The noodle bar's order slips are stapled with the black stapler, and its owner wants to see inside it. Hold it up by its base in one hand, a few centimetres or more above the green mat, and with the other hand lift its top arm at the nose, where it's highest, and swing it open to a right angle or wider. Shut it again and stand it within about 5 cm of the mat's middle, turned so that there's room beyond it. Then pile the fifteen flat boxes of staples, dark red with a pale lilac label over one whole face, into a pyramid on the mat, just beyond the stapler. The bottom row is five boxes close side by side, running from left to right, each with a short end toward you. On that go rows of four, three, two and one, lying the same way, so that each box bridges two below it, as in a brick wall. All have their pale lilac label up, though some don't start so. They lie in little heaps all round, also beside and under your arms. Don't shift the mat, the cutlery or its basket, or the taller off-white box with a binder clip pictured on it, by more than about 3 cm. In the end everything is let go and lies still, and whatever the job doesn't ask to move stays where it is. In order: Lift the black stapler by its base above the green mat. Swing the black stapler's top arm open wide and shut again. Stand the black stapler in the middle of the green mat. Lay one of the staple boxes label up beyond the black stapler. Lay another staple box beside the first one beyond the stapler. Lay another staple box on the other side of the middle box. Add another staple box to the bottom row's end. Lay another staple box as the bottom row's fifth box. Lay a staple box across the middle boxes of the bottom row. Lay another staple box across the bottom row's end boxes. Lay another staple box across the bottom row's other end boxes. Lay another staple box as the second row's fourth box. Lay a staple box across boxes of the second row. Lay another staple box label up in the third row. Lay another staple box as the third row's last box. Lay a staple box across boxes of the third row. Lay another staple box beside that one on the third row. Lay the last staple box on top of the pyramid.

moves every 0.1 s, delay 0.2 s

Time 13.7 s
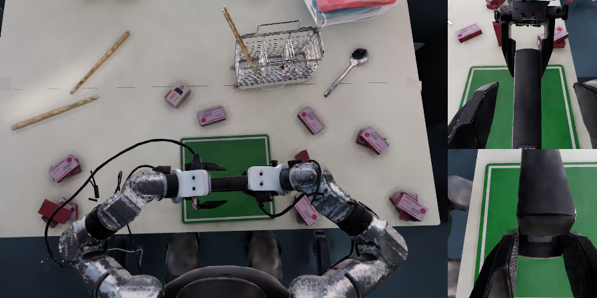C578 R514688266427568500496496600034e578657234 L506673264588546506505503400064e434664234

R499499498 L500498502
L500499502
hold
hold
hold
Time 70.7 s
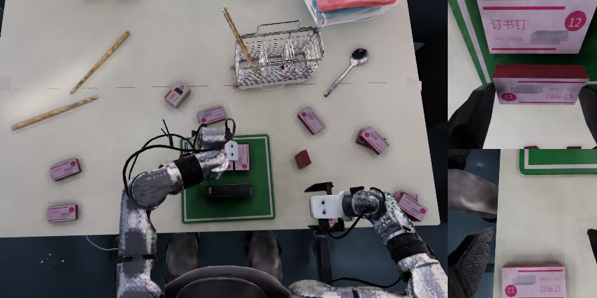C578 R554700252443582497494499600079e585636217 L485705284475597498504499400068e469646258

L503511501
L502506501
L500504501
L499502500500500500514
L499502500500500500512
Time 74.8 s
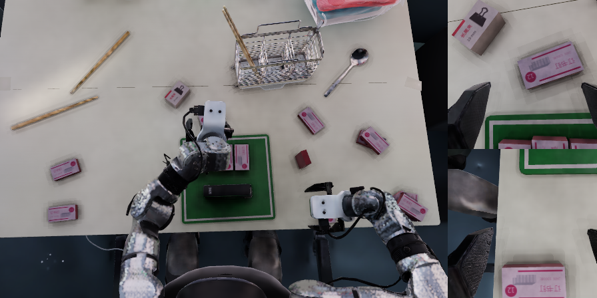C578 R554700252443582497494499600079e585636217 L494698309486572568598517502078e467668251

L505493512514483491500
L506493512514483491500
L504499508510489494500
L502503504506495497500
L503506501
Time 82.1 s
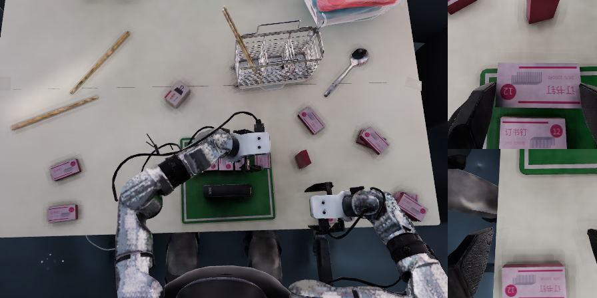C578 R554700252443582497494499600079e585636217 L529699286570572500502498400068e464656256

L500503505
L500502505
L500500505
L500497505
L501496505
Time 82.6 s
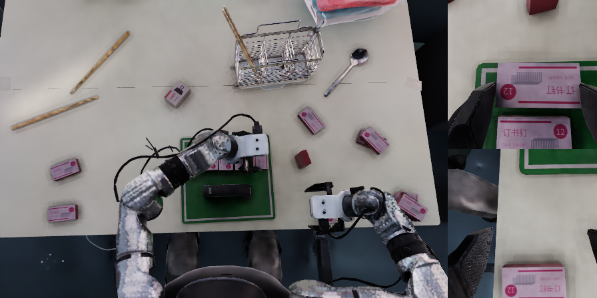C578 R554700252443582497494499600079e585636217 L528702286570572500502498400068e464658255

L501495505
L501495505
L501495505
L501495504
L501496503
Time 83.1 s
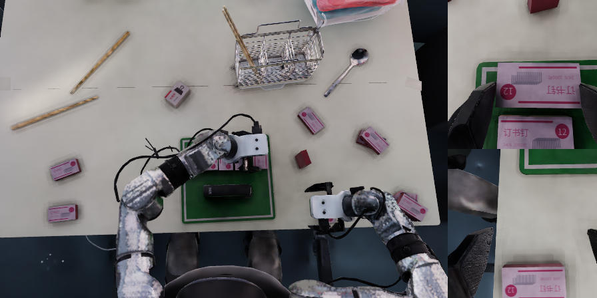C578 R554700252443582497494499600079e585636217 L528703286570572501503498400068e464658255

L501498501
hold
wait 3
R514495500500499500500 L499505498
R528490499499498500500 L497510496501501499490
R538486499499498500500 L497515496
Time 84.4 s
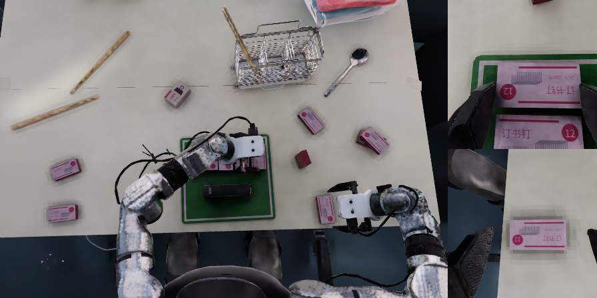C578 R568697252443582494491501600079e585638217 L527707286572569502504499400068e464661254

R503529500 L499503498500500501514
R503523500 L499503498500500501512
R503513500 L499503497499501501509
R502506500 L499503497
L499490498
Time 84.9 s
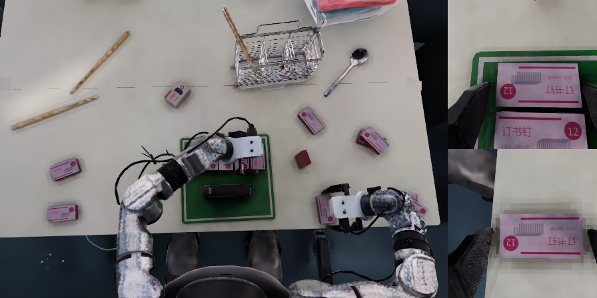C578 R568709252443582494491501600079e585647219 L527708286572569502503500400078e463661254

L500476500
L488470495500500503481
L478472490499500505481
L468477488499499508488
L481483489499500505500
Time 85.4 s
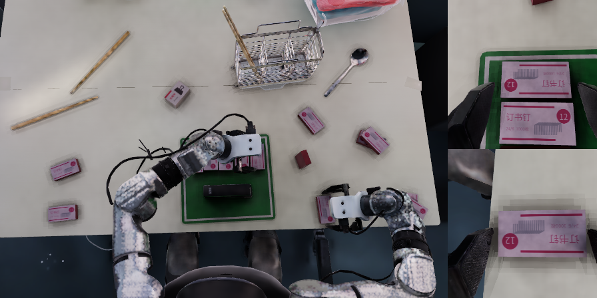C578 R568710252443582494491501600079e585648219 L525703286570571502503500400071e461658255

R500500500500500500477 L479486489499500505500
R500500500500500500477 L473486489499500506500
R500500500500500500486 L464484490499499508500
R500500500500500500489 L478488490499501505500
R500500500500500500489 L478493490499500506500
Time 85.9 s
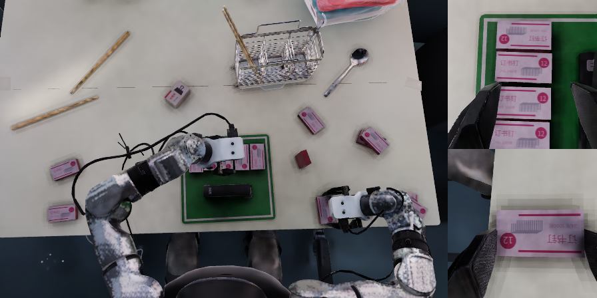C578 R568710252444582494490501600068e585648219 L509696282560580503506499400060e449651252

R500500500500500500489 L472496489499500507500
L462497489499499509500e478493486
L474498491499500506500e485497490
R500494500 L474498493501500507500
R500488500 L468498492501500508500
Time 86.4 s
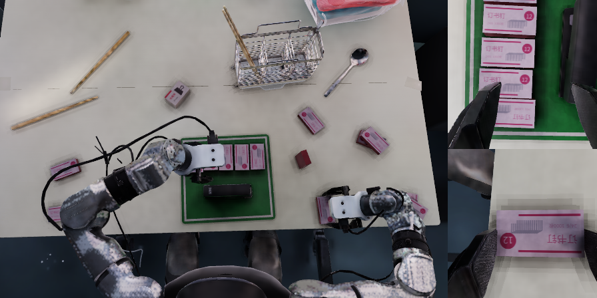C578 R568710252444582494490501600068e585648219 L496694277551586501507497400060e441646248

R500482500 L459499491500499510500
R499486501 L473500492500500507500
R488488508 L474500493500500507500
R478489514 L468500491500500508500
R471486518 L460500490500499510500
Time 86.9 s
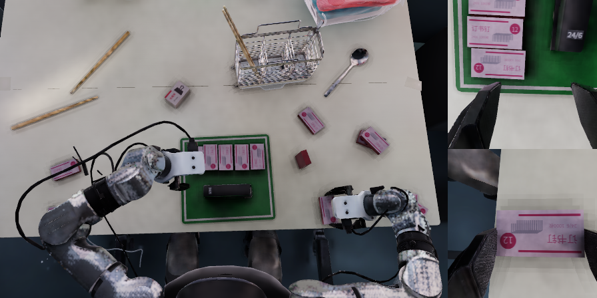C578 R569706252444583493490501599068e585645218 L484693273542591501508497400060e435643242

R479490513 L472500493500500507500
R479490512500502500490 L473500493500500507500
R476489515 L468500492500500508500
R470486518500502500490 L459500490500499510500
R479490513 L472501493500500507500
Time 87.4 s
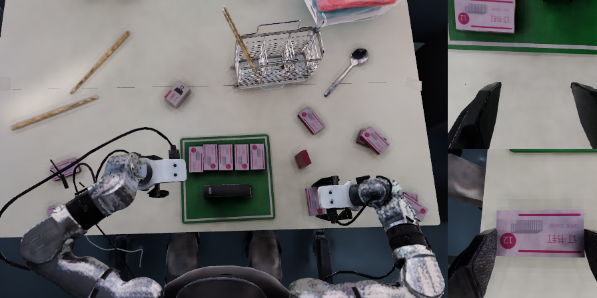C578 R559702258444583494490501600068e585643220 L469693268530595500510497400060e430639235

R478492512 L471501493500500507500
R475491515500502501490 L467501491499500508500
R468489518 L457501489499499511500
R479492512 L470502492499500508500
R479493512 L470503491499500508500
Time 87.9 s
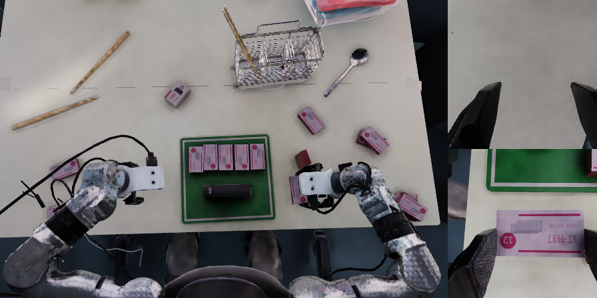C578 R547697264444582495492501600068e584644225 L454693264518598500511498401060e427635226

R476493514500502500490 L466503490499499508500
R469492518 L457502488499498510500
R480495512 L469502492499499508500
R480496513 L468502492499499508500
R477496515501502499490 L463502490498499509500
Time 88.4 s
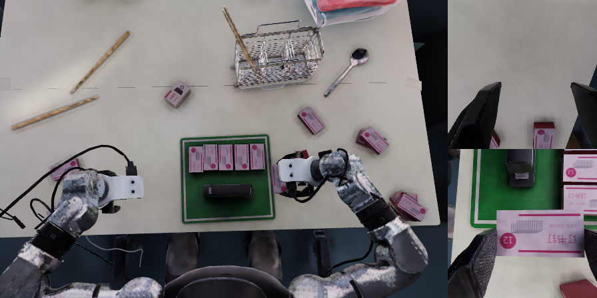C578 R537694270442581495493502600068e581647231 L442693260508600499511499401060e425633219

R469495518 L454502488498497511500
R481497513 L467502491499498508500
R480498514 L467501491499498508500
R477498517e482510520 L463501489499498509500
R469498520501501500490e476510525 L455501487499498511500
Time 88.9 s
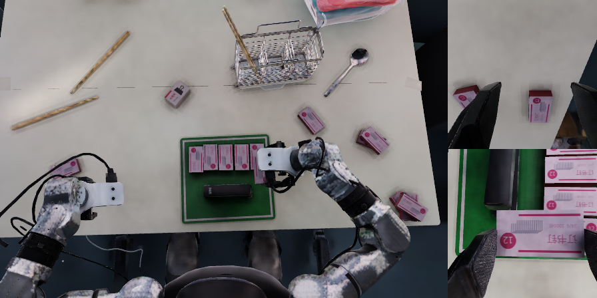C578 R525693275443582495495502600068e575650240 L428694256495600498512499401060e425632214

R480497516 L466501490499498508500
R483497516502502499490 L467501490498498508500
R483501514 L466501489498498508500
R480501514 L464501488499497509500
R485501513 L469501489499498508500
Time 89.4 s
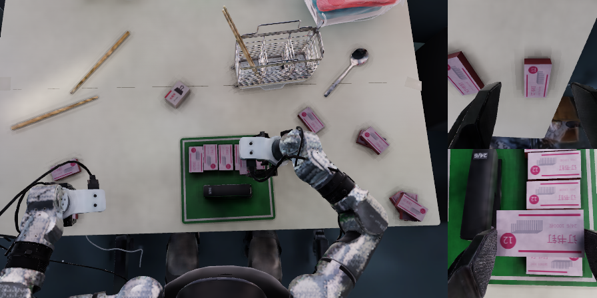C578 R515694281443582495496503600068e568653247 L414694252484599497512499401060e425631211

R487499511 L474501491499498506500
R491497508 L481500492499498504500
R495500505 L487504494499498503500
R497502504 L492508494499498502500
R496503503 L493510495498498502500
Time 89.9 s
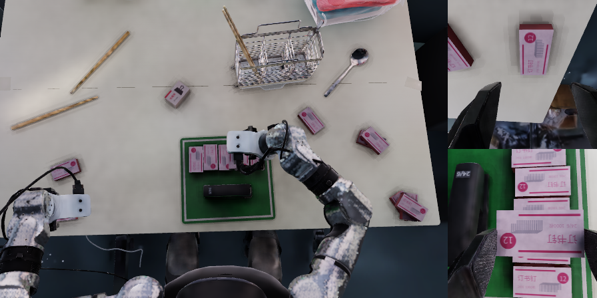C578 R510696284444582496497503600068e562654251 L405694250477597497512500401060e425630210

R496504502 L494510495499497502500
R496503502 L494510495499497502500
R496503502 L494509495499497502500
R496502502 L496509495
R497500501 L495506495
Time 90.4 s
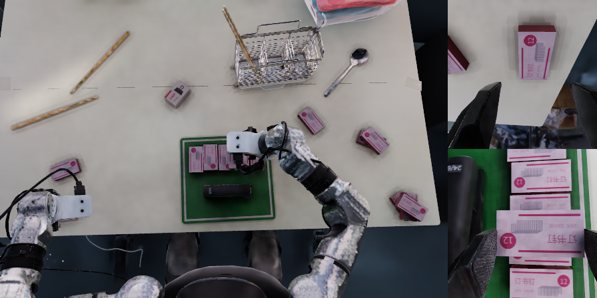C578 R510699285444583496498503600068e562656251 L405698249476597497513500401060e425631211

R496498502 L495503495
R496496501 L495501495
R496496502 L495501495
R496496501 L495501495
R497496502 L495501495
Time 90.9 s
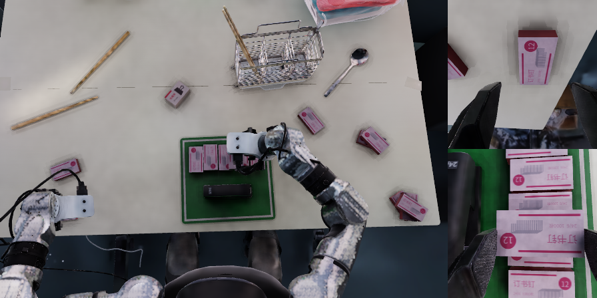C578 R510700285444583496497503600068e561657251 L405699250476597497512500401060e425632211

R497496502 L495500496
R498496502 L497500497
R498497501 L498500498
R498498500
hold
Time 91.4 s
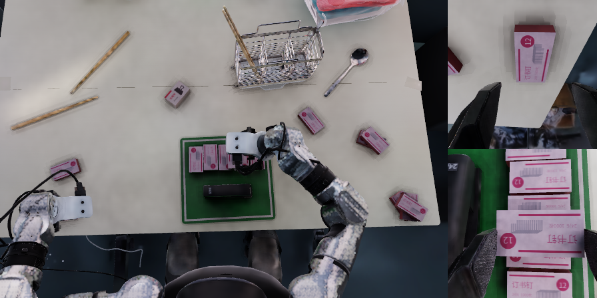C578 R510700285444583497497502600068e561656251 L404700248475597495514499401060e425632211

hold
hold
R500504499501501500490 L499514501500501500500
R500509498 L497528502501502501500
R500515498 L497531502
R501517499 L497525501
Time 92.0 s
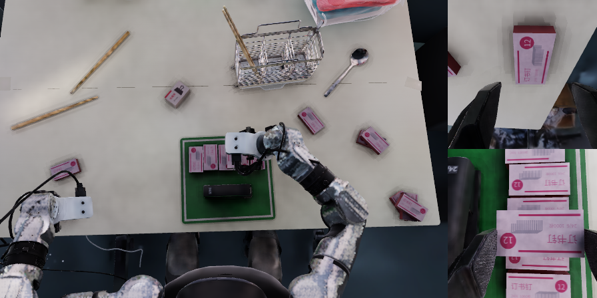C578 R509700285443582498497501600068e561657251 L403702248475597496513499401060e425632212

R501516499 L498513501
R502514499 L499506500
R501509498
R501506498
R502503498500500499514 L501501500500500501464
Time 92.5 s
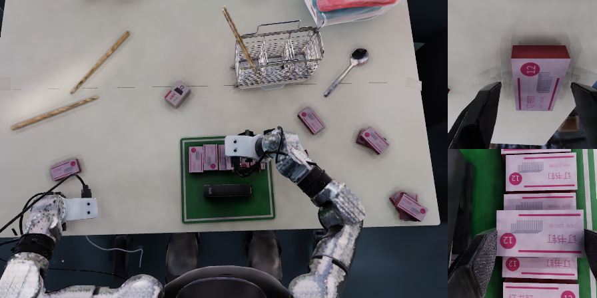C578 R509705285443582499497500600068e561659250 L403710249474596497512500401060e424636216

R502503498500500499513 L501501500500500500464
R502503498499500499509 L501500500500500500477
R503504498 L502501500500500500489
R502503499 L501500500500500500489
R501502499 L501500500500500500489
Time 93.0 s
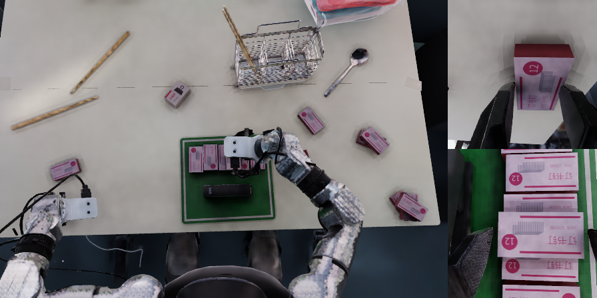C578 R509705285443582499497499600079e561659250 L402710249473596497513500401036e424636216

hold
hold
R500487500
R500474500
R512472496501508501500 L500491500
R524479491502515503500 L500481500
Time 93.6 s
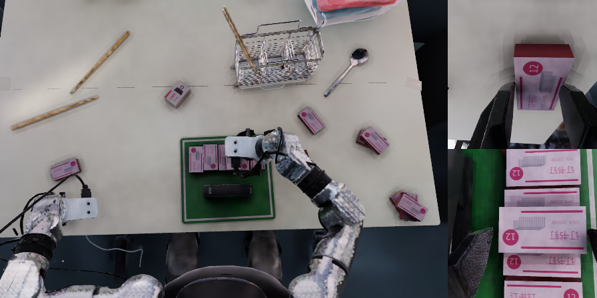C578 R510704285445583499497500600079e562659249 L402710249473596497513500401036e424635216

R533485488502521503500 L512482506500507500490
R530484488503521503500 L523487512501514500490
R530483489503521503500 L532493515501519501490
R532483489504521503500 L532492516501519501490
R533483490504521503500 L532492517502519502490
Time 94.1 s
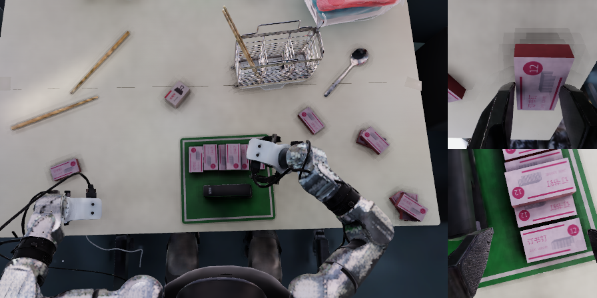C578 R523698281446583515523498597079e573656240 L408706250475597498504499400036e425633214

R533482491504521503500 L533492517502519501490
R534482492504521503500 L533493517502519501490
R534483492504522502500 L533493518502519501490
R534484492505521502500e508499466 L533493518502519501490
R535486492505522502500e505503466 L533492518502519501490
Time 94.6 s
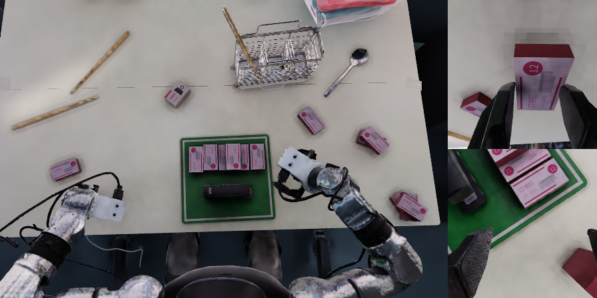C578 R539694276453581534554496584079e582654225 L422704256475597505476499403036e425634216

R537489493505522502500 L533492517502519501490
R538488494506522501500 L534492517502519501490
R538490494505522501500 L534492517503519500490
R539491492505522501500 L534491517503519500490
R539492492504522501500 L534491517503519500490
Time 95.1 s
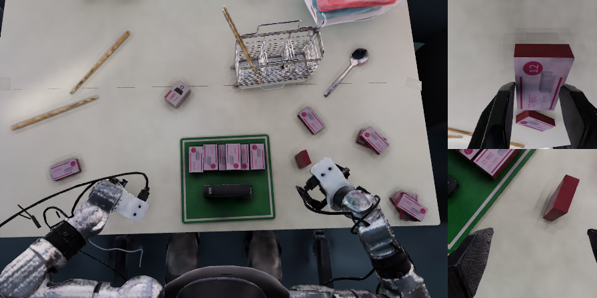C578 R555691271466579550579495562079e584655210 L437702262478597512450499413036e425636222

R540494490504523500500 L535492518502519500490e505512519
R541495489503523500500 L534492517502519501490e507513520
R541497487502523500500 L534490519503519500490
R541497487502522501500 L533488521505518500490
R541498486501523501500 L533490519504518500490
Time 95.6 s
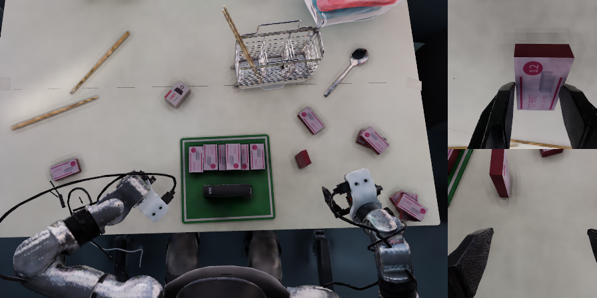C578 R572689268484575564595494531079e582658200 L452701267483597516427499432036e428641230

R542498485501523501500 L534491518503518500490
R542499485501523501500e497499489 L533490519503518500490
R541500484501523501500e497498489 L533490518503518500490
R540499485501523501500 L533490518503518500490
R539498486502522501500 L534491518503518500490
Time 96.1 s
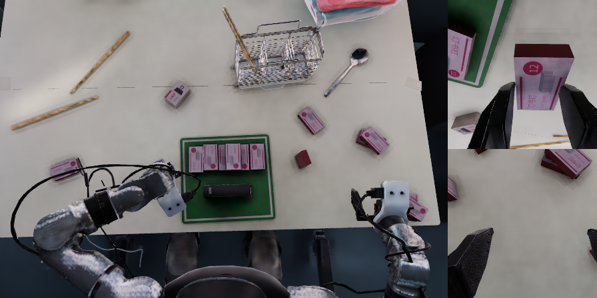C578 R590688263505573568600495498079e580661195 L467698274489597522411500455036e433643240

R540499483501523502500 L534491518502518499490
R540500482501523502500 L533491518502518499490e524490519
R539500483501522502500 L533491517502517499490e524489517
R527501487500515501500e502493497 L522493511501511500490
R524501488499513500500e503491496 L518497508500508499490
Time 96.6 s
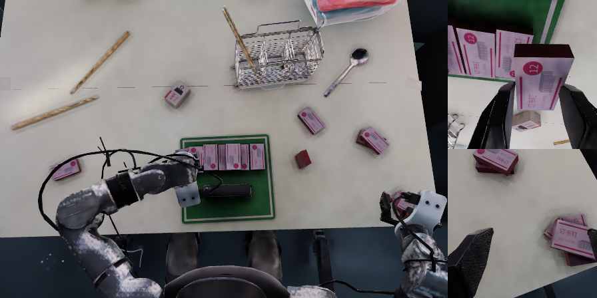C578 R607687259526571565594498465079e580662195 L481696281495596526402500482036e442643249

R521499491500512500500 L515496508501507499490
R520499492501512501500 L518496509502508498490
R517499492500510501500 L514495508502506499490
R510504494499505500500 L509497507503503499490
R504507496 L505500506503501499490
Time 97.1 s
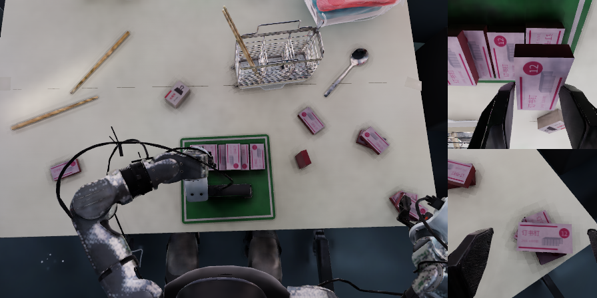C578 R617687256538571559584499446079e580662195 L488697283498597524400499495036e448642253

R502509497 L504501506503500499490
R501511497 L504502505
R502510497 L504501505
R501510496e499497494 L503502504
R502509496e499497494 L504501504
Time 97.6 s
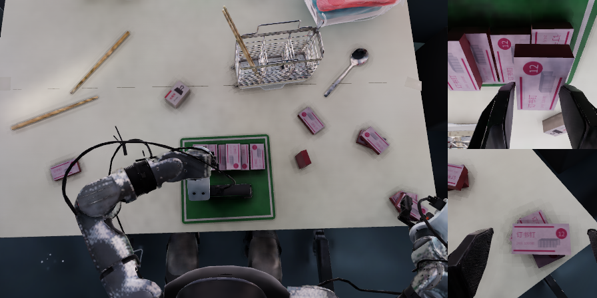C578 R618690256539571559583501444079e580663195 L489699283498597525400499497036e449643253

R501506497 L504499505
L504497505
R500501497 L503495505
R500501497 L504495504
R500500497 L504495504
